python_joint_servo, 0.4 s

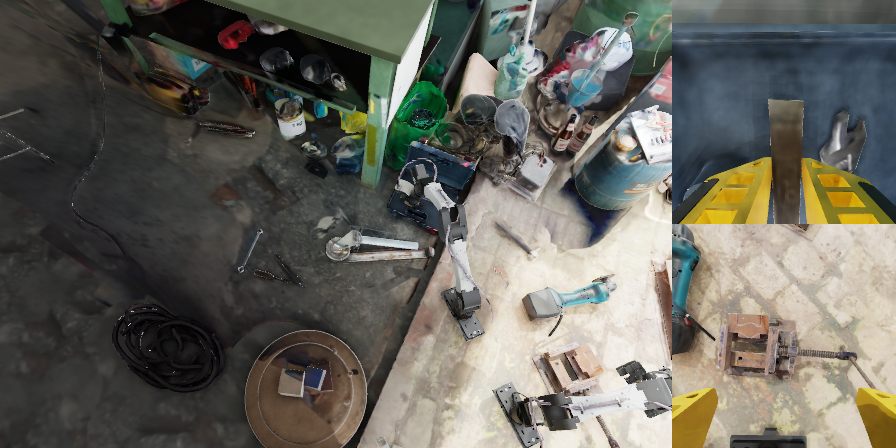R joints -12 77 97 -85 -5 -12, 271 -242 374, 44 0 -90, 3 -100 1, 94. L joints 82 154 128 -47 -5 -49, 59 769 20, -6 29 -95, 75 64 15, 19. Camera -633 -22 1775, 17 41 -90, 93 -38 0
right.servo_j([-0.205, 1.341, 1.695, -1.476, -0.081, -0.208])
right.gripper.move(0.094)
left.servo_j([1.434, 2.690, 2.228, -0.824, -0.095, -0.847])
left.gripper.move(0.019)

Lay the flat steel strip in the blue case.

left.servo_j([1.429, 2.840, 2.395, -0.833, -0.127, -0.872])
left.gripper.move(0.000)
